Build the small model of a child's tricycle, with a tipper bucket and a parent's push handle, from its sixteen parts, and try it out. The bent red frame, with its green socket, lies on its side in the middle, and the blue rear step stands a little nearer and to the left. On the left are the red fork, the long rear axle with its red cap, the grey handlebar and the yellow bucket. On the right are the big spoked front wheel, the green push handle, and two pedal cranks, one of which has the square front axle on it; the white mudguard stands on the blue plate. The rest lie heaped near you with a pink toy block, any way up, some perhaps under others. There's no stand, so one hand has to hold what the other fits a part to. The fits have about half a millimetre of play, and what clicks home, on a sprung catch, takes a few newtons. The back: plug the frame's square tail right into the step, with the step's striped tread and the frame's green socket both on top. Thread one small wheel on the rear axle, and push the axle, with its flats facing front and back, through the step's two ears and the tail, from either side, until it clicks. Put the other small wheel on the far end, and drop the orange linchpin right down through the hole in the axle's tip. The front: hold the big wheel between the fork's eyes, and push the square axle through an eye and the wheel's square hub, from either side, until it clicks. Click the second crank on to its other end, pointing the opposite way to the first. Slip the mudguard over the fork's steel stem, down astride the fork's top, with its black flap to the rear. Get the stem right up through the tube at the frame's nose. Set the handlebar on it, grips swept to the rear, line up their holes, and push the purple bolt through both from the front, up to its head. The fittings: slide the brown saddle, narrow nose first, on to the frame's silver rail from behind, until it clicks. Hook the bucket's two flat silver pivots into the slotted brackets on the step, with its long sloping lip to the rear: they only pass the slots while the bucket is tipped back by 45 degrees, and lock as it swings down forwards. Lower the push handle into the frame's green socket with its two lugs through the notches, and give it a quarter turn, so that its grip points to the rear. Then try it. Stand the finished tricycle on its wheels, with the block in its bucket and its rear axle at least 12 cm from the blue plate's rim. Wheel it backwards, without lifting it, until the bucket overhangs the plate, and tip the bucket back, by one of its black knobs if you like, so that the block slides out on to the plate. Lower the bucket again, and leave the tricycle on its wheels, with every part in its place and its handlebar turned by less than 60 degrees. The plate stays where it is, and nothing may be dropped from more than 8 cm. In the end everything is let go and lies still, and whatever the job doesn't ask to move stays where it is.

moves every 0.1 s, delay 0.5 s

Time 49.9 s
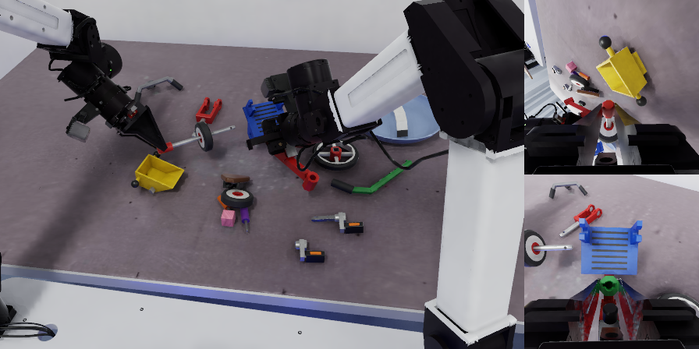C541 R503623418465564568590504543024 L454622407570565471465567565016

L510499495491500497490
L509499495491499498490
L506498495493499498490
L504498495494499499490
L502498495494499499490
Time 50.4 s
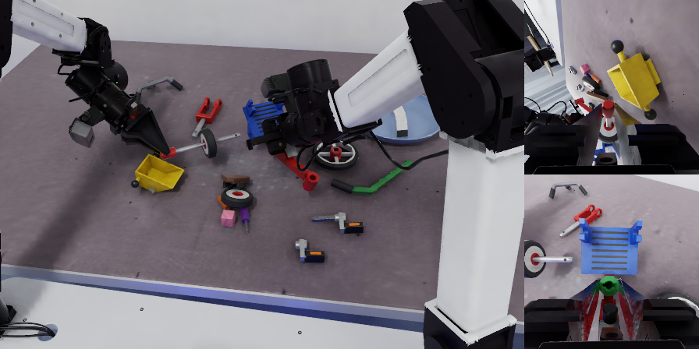C541 R503623418465564568590504543024 L457622405572557461471577557016

L502499494494499499490
L502499494494499499490
L502498494495499499490
L501499495496499500490
L500499497
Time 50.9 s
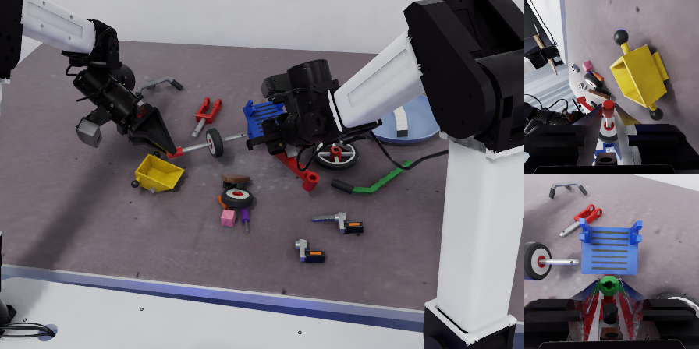C541 R503623418465564568590504543024 L459622406573555459472578556016

hold
hold
hold
hold
hold
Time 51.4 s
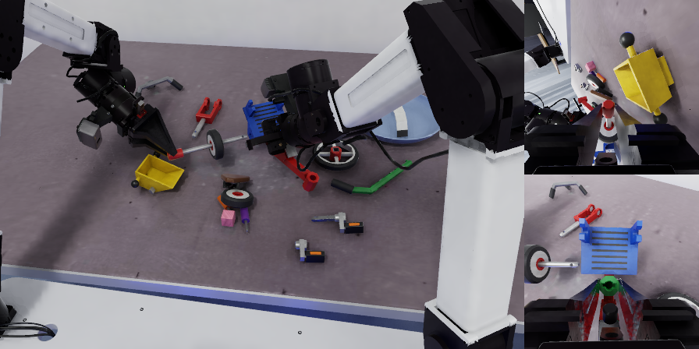C541 R503623418465564568590504543024 L459622404573553458471580552016

L502499502
L504499503499501500490
L506499503
L506501502
L506501503
L507501504
L508501504
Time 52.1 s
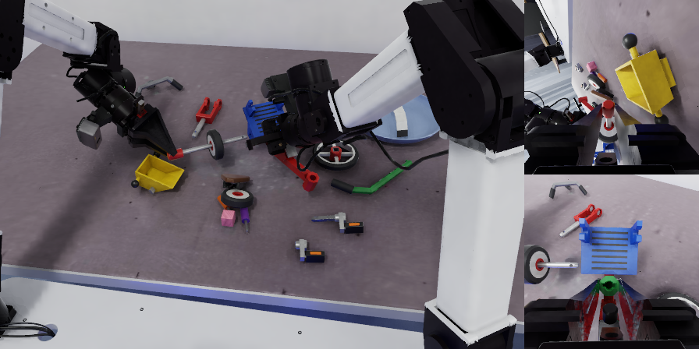C541 R503623418465564568590504543024 L460622405573553457471581551016

L507501504
L505501503
L503501502
L502501501
L501501501
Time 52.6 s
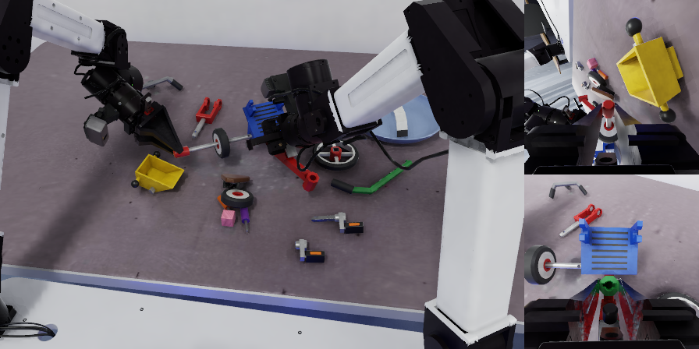C541 R503623418465564568590504543024 L463622406573553456471581550016

hold
L507501504
L512501506
L514500508
L515500507
L515500507
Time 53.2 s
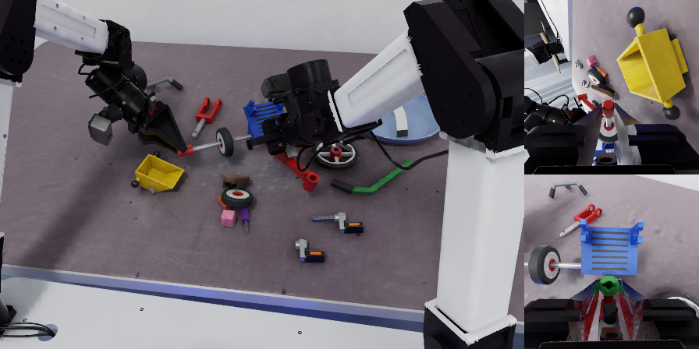C541 R503623418465564568590504543024 L463622406573553456471581550016

L515500507
L516500508500499500490
R498500499 L517500508
R497500499 L516501509
R498500499 L516501509
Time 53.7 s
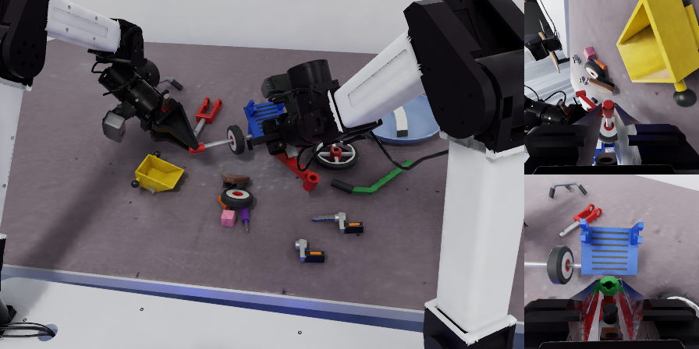C541 R503623418465564568590504543024 L469622409573553456471581551016

R498500499 L516500509
L516500509501499500490
L510500506
L509501505
L510501506
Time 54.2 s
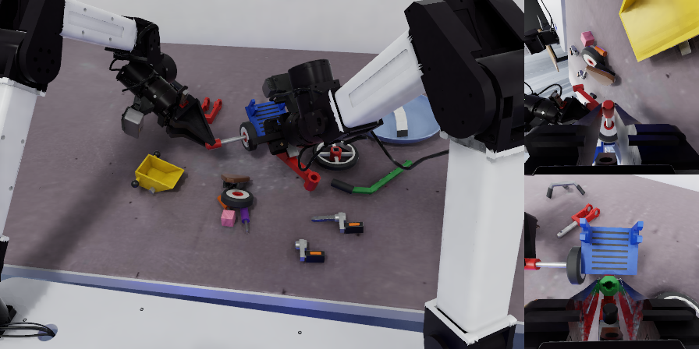C541 R504623419465564568590503543024 L477623413573553457471581551016

L510500506
L506500504
L505500504
L507500505
L507500505
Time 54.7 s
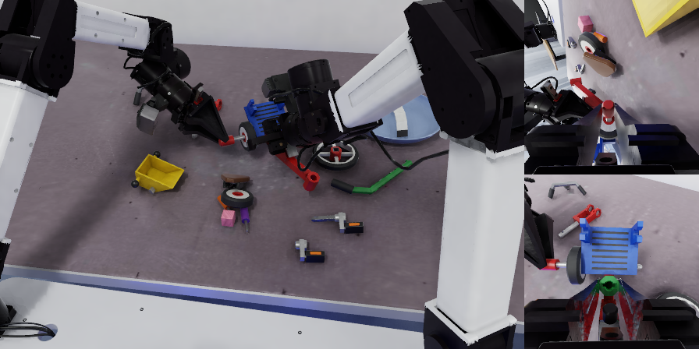C541 R503623418465564568590504543024 L482623415573554457470581551016

L506500504
L507500504
L505500504
L503500503
R498500499 L501500502
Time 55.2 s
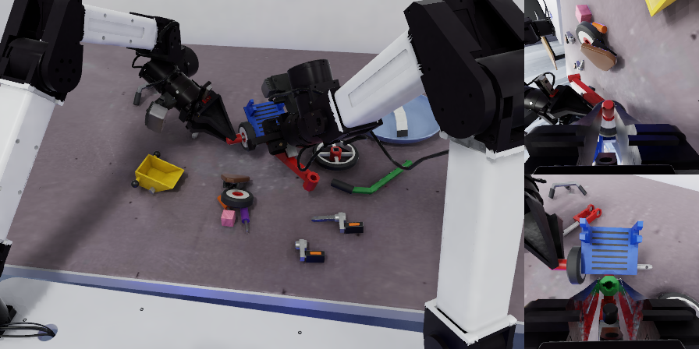C541 R503623418465564568590504543024 L485623416572554457470581551016

R498500499 L501500503
L502500502
L502500502
L501500503
L501500502
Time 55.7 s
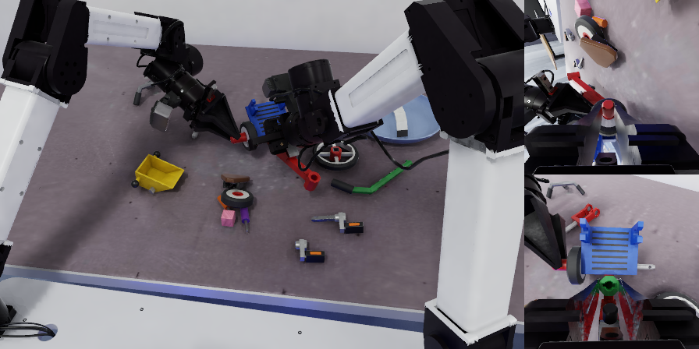C541 R504623419466564569591503542024 L486623417572554457470581551016

L501500502
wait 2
L501499500500500500516
L501500500500500500516
L500500500500500500512
R503500502 L498501499
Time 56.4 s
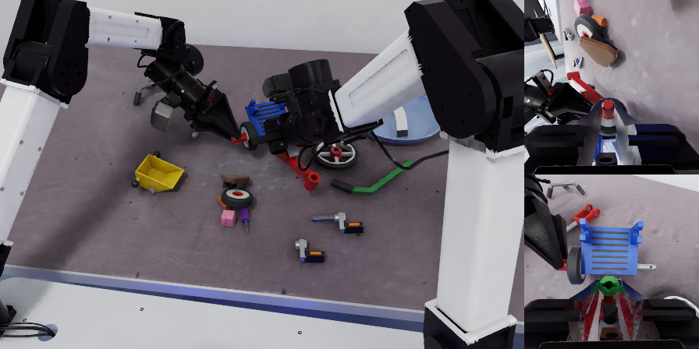C541 R504623419466564569591503542024 L486623417572554457470581551016

R503500502 L499501499
R503500502 L499501498
R503500502 L499501499
R503500502 L499501499
R503500502 L499501499
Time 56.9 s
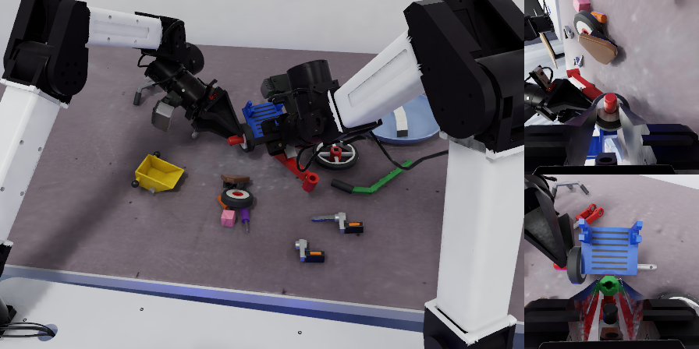C541 R503623418464564567590504544024 L487623418573553458471581551030

R503499502 L499501499
R503500502
R502500502
R502499502
R502500501
hold
R507496492500493496490 L488493506501501501540
R513493483500485493490 L477484512501501501540
R517492477499480492490 L481486505506506501535
R516494474499478492490 L492493493511512501516
R515496472498478491490 L503499484514516501506
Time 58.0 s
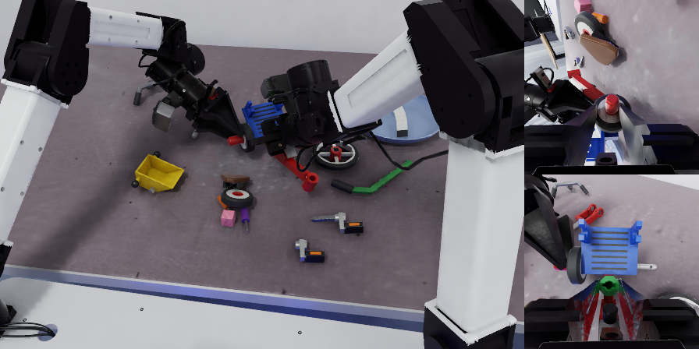C541 R503623418464564568590504544024 L487623417573554457471581551030

R515495472498478491490 L507497483515516501500
R515495472498478492490 L506497485515516501500
R515494472498477492490 L504499488515516501500
R514492473499477492490 L503501488515516501500
R513491472499477493490 L502500487515517501500
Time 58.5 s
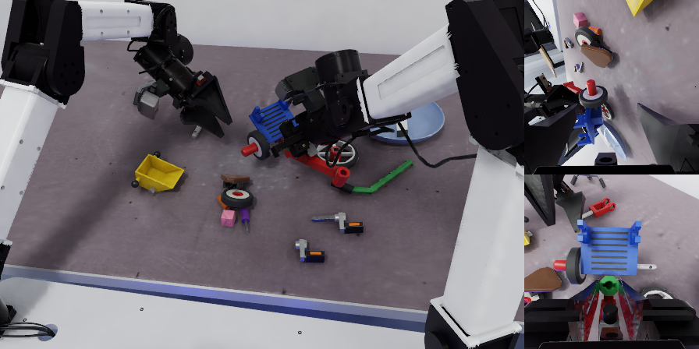C541 R510619410455568557575494566024 L482620417567559455477574563079

R514492471498477493490 L503500488515517500500
R514492470497477493490 L502500490515517500500
R514492469497477493490 L502500491515517500500
R513491469497478494490 L502500491515517500500
R513491469497478494490 L502500491515518500500
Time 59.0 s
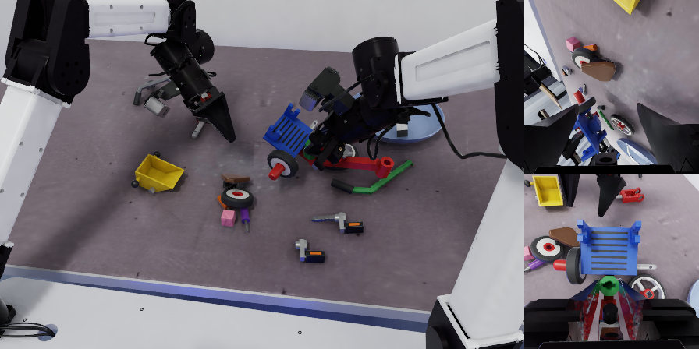C541 R519615399449576541548485587024 L485620410553571453495558581079

R514490468497478494490 L501501492515518500500
R514490467496478494490 L501501493514518500500
R515491467496478494490 L501500493514518500500
R515492468496478493490 L501500493514518500500
R516491467496478493490 L501500494514519500500
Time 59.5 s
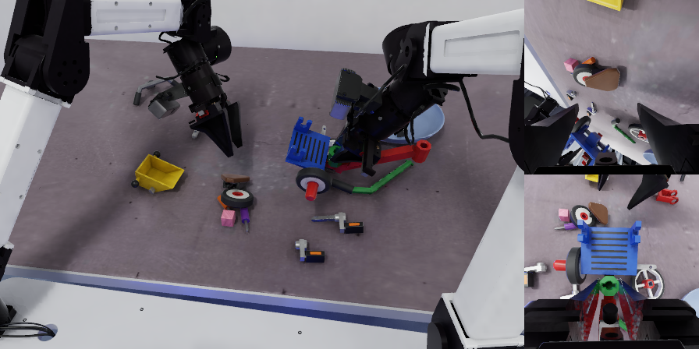C541 R528611388451584522511481598024 L486620403539581456520539590079

R516490467496479493490 L501500496513519500500
R516490466495479493490 L500500496513519500500
R509494475495486497490 L500500496513519500500
R502497484496494500490 L500499496513519500500
R498498489496499501490 L500499497513519500500
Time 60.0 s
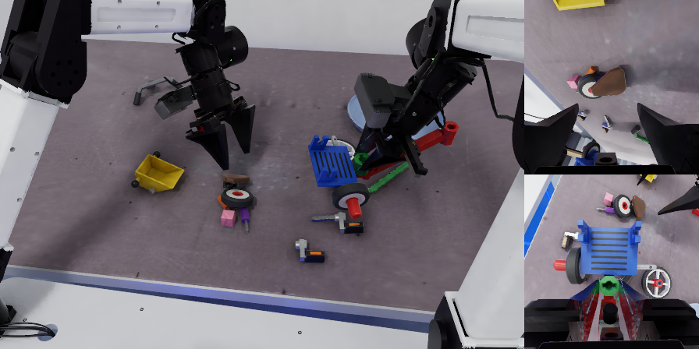C541 R535607379456590508479482596024 L487621398527588461544525587079

R498498490496500501490 L500499497513520500500
R498499490495500502490 L501499498513520500500
R498499491495500502490 L501499499513520501500
R498499493497500502490 L501499499513519501500
R497498496 L501498499512519501500
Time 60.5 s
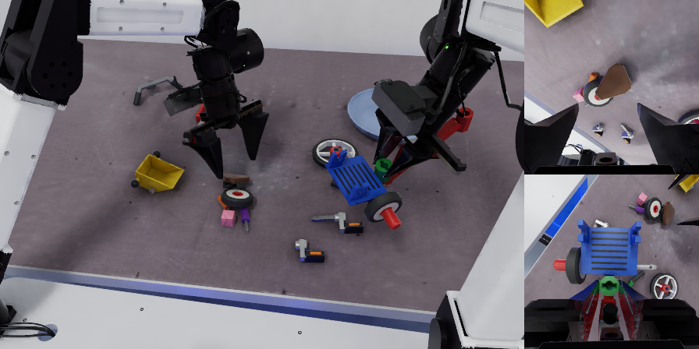C541 R540604373462593500460484590024 L486622393515594471570511571079

R498499498 L501498500512520501500
R499500498 L501498500512520501500
L501498501512520501500
L502497501512520501500
L501497502512520502500
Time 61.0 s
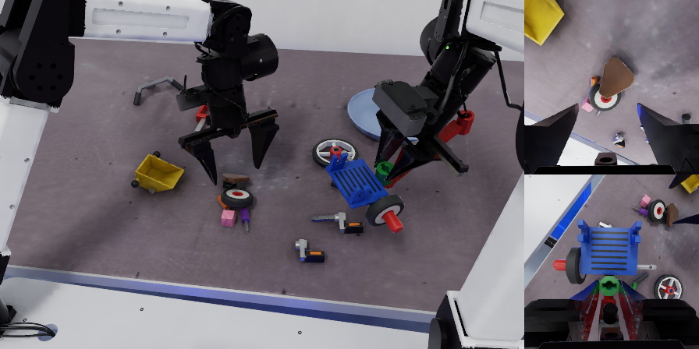C541 R540604371461592497460486591024 L486623390505598482588504547079

L502498501512520502500
L502498501512520502500
L503497502512520502500
L503497503512520502500
L503497503512520502500
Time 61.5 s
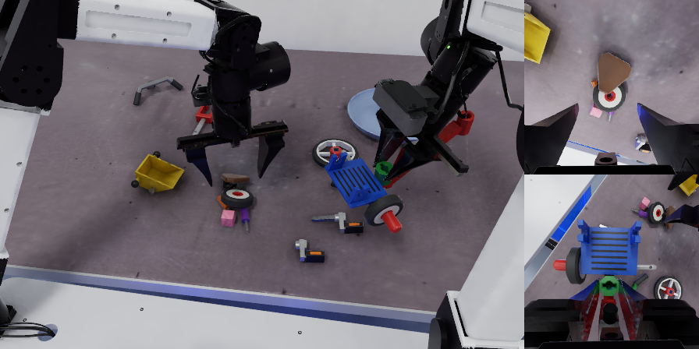C541 R539604370461592497461486591024 L486623387498600494598503521079

L503497504508512501500
L504496505505505499500
L503496506504501498500
L503496506503501498500
L503496506503501498500
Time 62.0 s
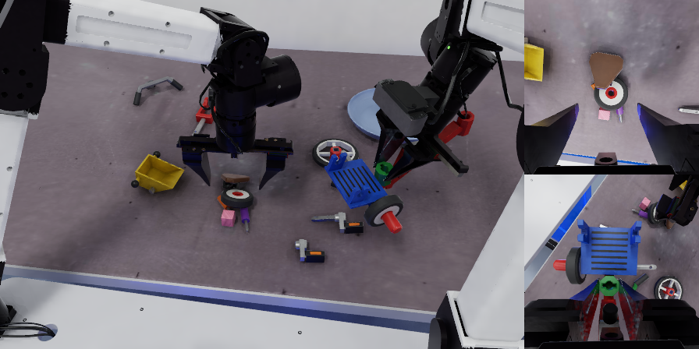C541 R539604370461592497461486591024 L485624385493599510599508490079

L504496505503500498500
L503496505
L502497503
L501498502
hold
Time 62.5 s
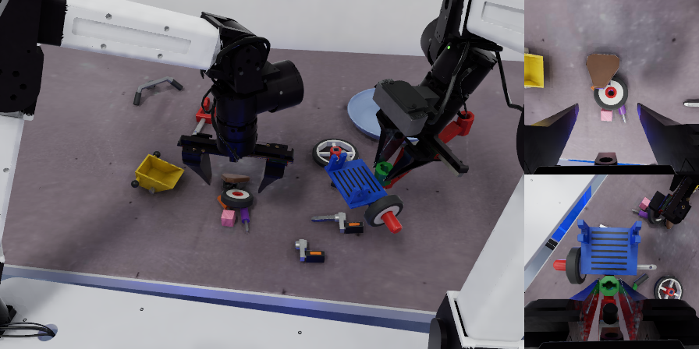C541 R539604370461592497461486591024 L485624385492599512598509485079

hold
hold
L500509501
L501516503501499501500
L500519503
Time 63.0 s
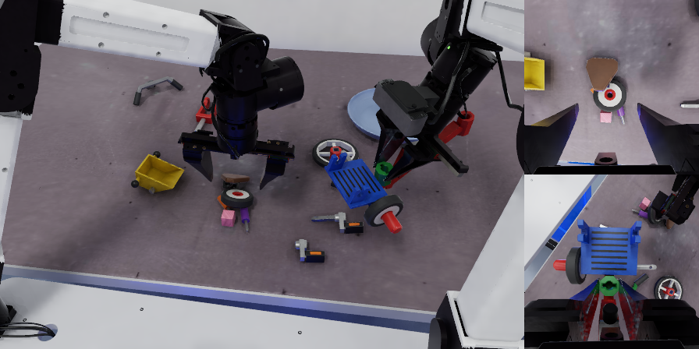C541 R539604370461592497461486591024 L486623386494599514599509486079

L500516502500499502500
L499513501
L499512501
L498512501
L498512500
L498511500
L498511501
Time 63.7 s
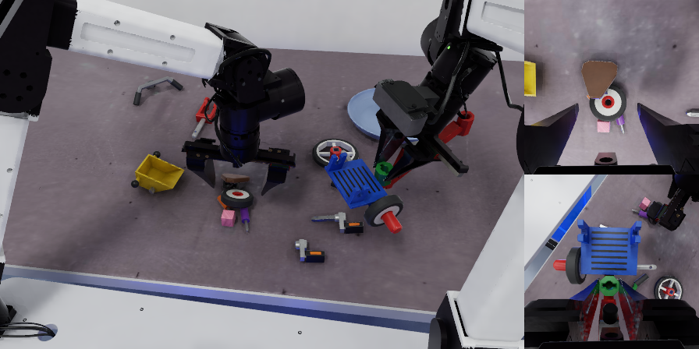C541 R539604370461592497461486591024 L486629387493599515599510486079

L498509501
L498507500
L499505499
L499504498
L498504498
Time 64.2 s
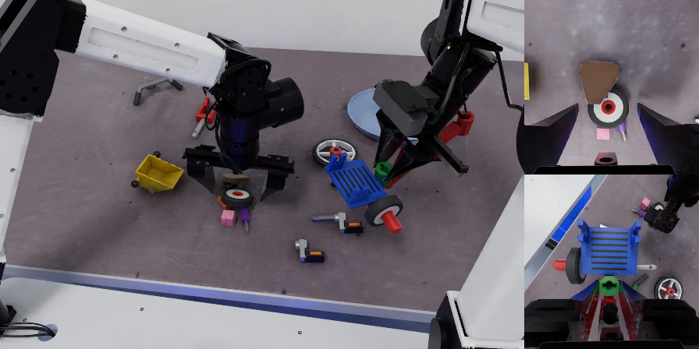C541 R539604370461592497461486591024 L486632388493599515599509487079

L499503498
L499503499
hold
hold
hold
hold
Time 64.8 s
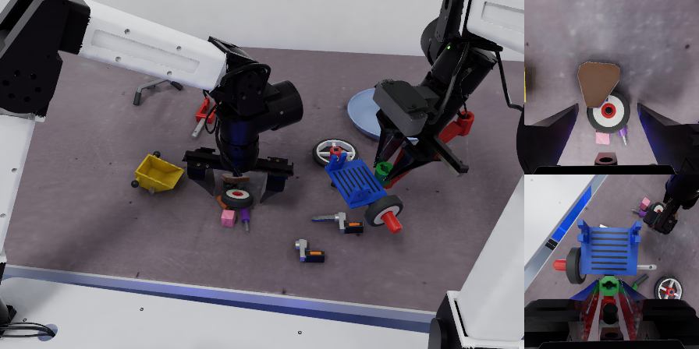C541 R539604370461592497461486591024 L486633388492599515599510487079

L500500499500500500463
L500500500500499500463
L500500500500499500477
L500500500500500500488
L500499501500500500488
L500499501500500500488
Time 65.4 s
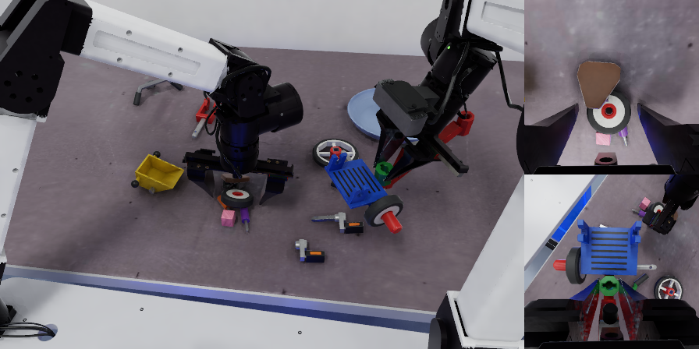C541 R539604370461592497461486591024 L486634388492599515599510487061

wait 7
R490510502499501500490 L496498495
R480520503498501500490 L492496490
R475524505498501500490 L491486489
R476523507498502500490 L493478491
R486514506 L500470494496501495490
R495505504 L507466498493502491490
R499500502 L513469500489503487490
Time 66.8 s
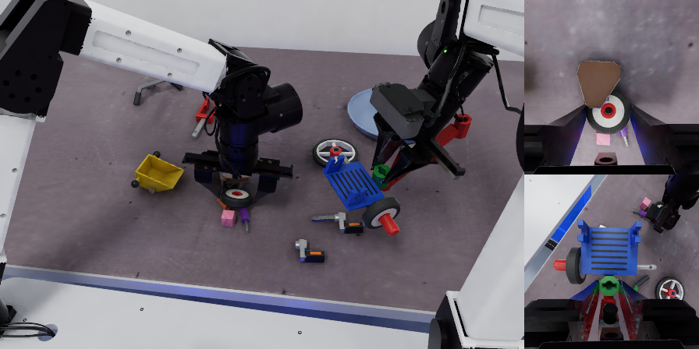C541 R535609370461592494460489591024 L484633386492599515599510487056

L515475499487505485490
L516481498486505484490
L518483499486505483490
L519485499486506483490
L519488499486506483490
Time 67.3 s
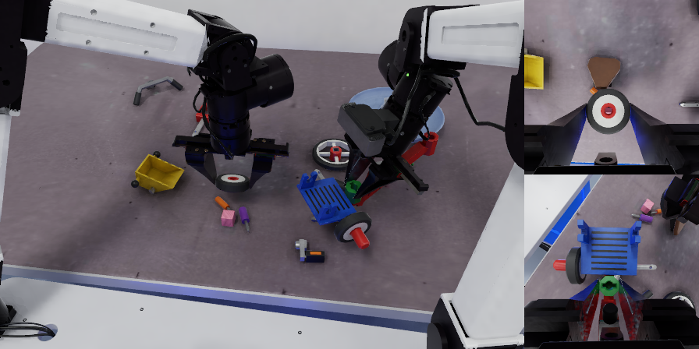C541 R530613371461592493461490592024 L487619386505600507599496486056

L519490498486506483490
L520490498486506482490
L521492499487506482490
L521493499487505482490
L521494500487505481490
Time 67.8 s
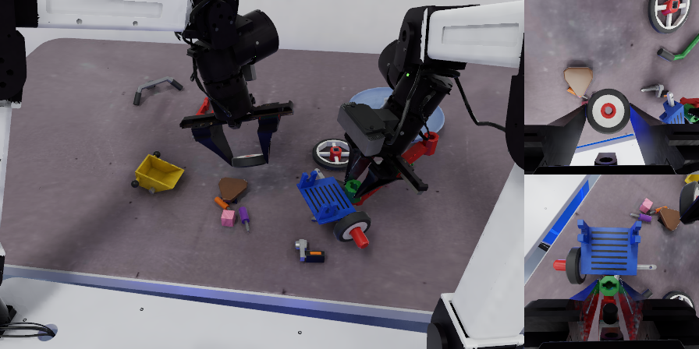C541 R530613371461592494462490592024 L494613388529595486594469485056

L521494500487505481490
L521496501487505481490
L521497500487506480490
L521498500487506480490
L520499501487505480490
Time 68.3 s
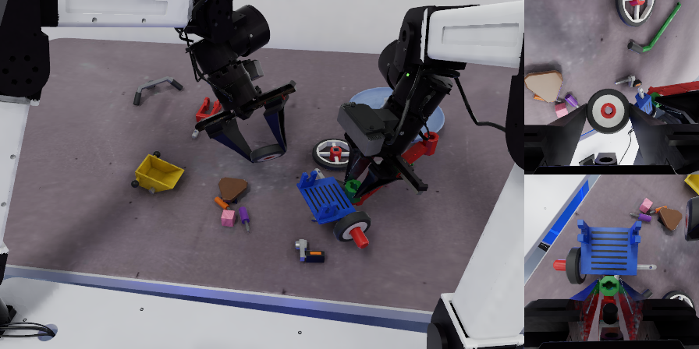C541 R530613371461592494462490592024 L502611389550579466582444489056

L519501501488505481490
L516502501490504483490
L513501500492504486490
L509497499495503490490
L507497496496502492490
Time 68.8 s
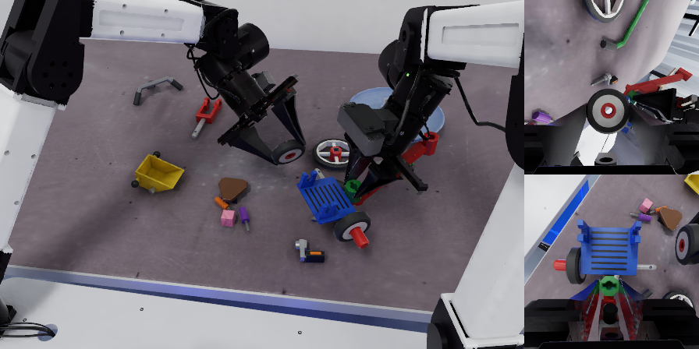C541 R530613371461592494462490592024 L510612391564558450566425498056

L507497493497501493490
L507499492496501494490
L507498492496501495490
L507496492497502494490
L506497492497502495490
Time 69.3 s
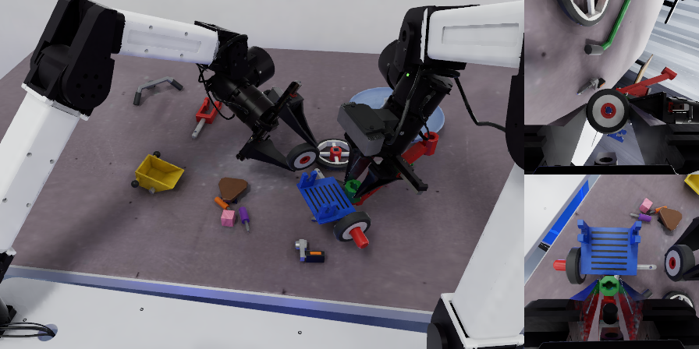C541 R530613371461592494462490592024 L515615392570542443554416504056

L504497494497501496490
L503497495497501497490
L502496497498501497490
L501495497498501497490
L501495497498501497490
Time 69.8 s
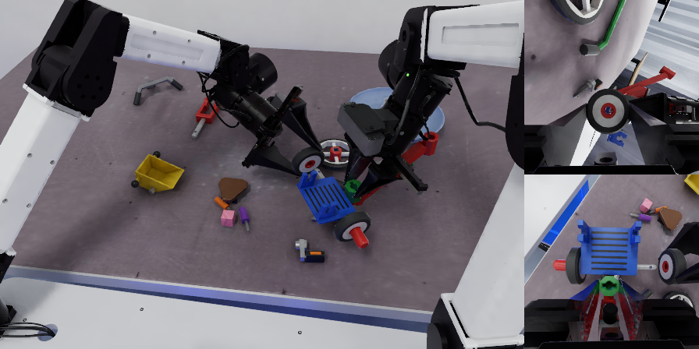C541 R530613371461592494462490592024 L517616390572538441550414506056

L502495497498501497490
L501497497
L501499498
hold
hold
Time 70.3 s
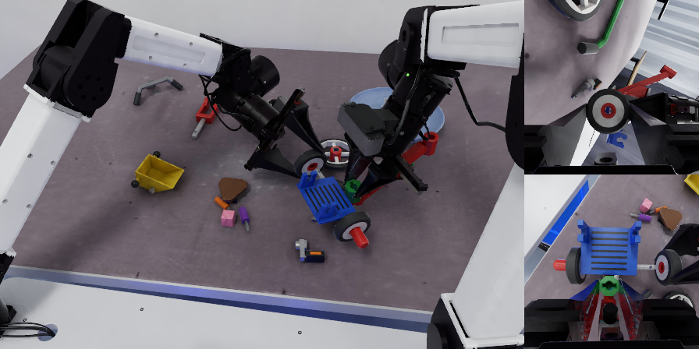C541 R530613371461592494462490592024 L518616389572536441549413507056

hold
hold
L500500498
L501500497
L501499496
